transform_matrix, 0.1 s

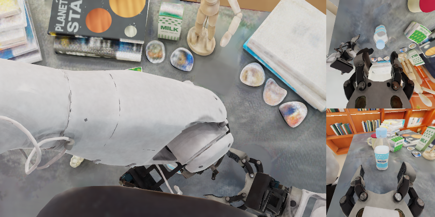R 263 -112 98, 30 95 -9, 95 -30 -1, 99. L 286 -37 217, 0 0 -100, 70 71 0, 56. Camera 183 -14 1022, 21 3 -98, 13 -99 0
right matrix: 0.033 0.954 0.297 0.263 0.086 -0.299 0.950 -0.112 0.996 -0.005 -0.092 0.098; gripper: 0.099
left matrix: -0.709 0.705 0.000 0.286 0.705 0.709 -0.002 -0.037 -0.002 -0.002 -1.000 0.217; gripper: 0.056

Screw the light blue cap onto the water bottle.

done
